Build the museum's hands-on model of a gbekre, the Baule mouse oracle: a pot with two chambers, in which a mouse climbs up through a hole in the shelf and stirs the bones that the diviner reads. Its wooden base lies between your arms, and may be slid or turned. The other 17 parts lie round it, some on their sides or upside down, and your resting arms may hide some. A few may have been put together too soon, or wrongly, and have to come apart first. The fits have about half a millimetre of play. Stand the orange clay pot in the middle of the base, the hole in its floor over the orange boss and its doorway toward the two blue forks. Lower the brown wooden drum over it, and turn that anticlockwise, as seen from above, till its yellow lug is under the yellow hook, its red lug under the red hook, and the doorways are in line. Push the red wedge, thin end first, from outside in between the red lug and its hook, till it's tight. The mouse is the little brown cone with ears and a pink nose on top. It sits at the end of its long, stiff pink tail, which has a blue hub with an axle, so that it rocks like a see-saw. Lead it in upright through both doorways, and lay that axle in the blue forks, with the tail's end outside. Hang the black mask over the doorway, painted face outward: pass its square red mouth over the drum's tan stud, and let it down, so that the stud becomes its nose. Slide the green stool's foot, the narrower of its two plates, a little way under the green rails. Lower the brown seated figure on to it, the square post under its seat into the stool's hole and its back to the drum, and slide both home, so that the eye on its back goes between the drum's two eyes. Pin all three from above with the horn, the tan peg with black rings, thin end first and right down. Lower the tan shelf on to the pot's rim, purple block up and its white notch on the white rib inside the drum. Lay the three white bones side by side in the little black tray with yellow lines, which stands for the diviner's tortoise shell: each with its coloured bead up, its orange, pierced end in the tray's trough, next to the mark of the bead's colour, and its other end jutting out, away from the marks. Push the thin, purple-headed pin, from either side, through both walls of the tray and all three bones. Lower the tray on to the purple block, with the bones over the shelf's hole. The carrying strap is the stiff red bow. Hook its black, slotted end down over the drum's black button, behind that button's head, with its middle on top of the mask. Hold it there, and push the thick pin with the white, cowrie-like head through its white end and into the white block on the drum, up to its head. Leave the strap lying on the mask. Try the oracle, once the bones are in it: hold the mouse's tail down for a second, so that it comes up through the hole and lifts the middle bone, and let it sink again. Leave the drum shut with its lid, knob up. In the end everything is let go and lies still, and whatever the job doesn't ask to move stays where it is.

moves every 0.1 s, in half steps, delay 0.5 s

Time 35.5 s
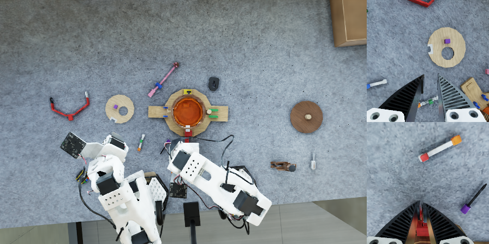C589 R492665235502600502400502505000 L455648246481586547561473575011

R490462571509604511540
R502472571509606513531
R508478569508606517511
R519486565506606517500 L504492515498484484500
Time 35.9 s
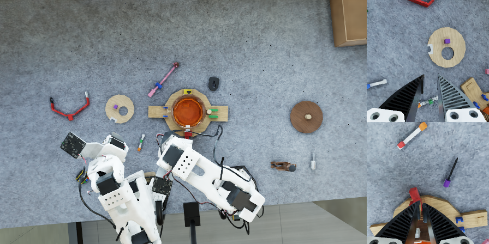C589 R487656240501600502404501530000 L455648246481586547561473575011

R525492561504606517500 L511484527496468469500
R531498560502608516500 L517494542493456459512
R538502557500608516500 L520508553493444455512
R544508552498606514500 L526520551483440456508
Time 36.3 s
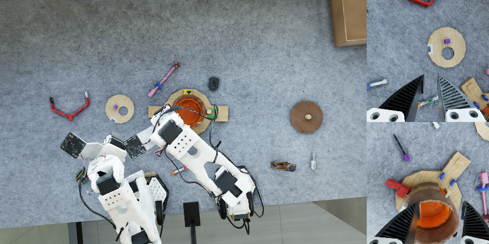C589 R487648256495600509460490591039 L455648246481586547561473575011

R547512548496606514500 L531524546476438461500
R552522540493606511500 L535530542474436467500
R558530535489606509500 L537532543473434473500
R562554517478602501500 L541534541472432479500
